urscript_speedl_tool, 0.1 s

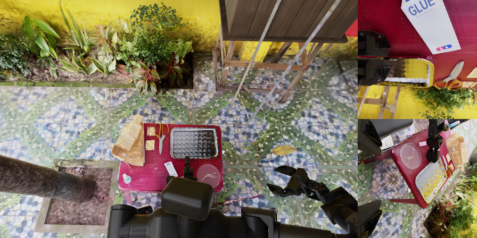R 480 1154 268, -60 67 44, 59 0 80, 82. L 69 1372 423, -1 54 84, -1 -84 54, 6. Camera 1398, 1 89 46, 100 -1 0

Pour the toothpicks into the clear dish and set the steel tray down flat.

speedl(in_tool([0.000, 0.000, 0.000, 0.00, 0.00, 0.00]), a=5) # right
rq_move(1) # right
speedl(in_tool([-0.007, -0.005, 0.002, 0.00, 0.00, 0.00]), a=5) # left
rq_move(197) # left
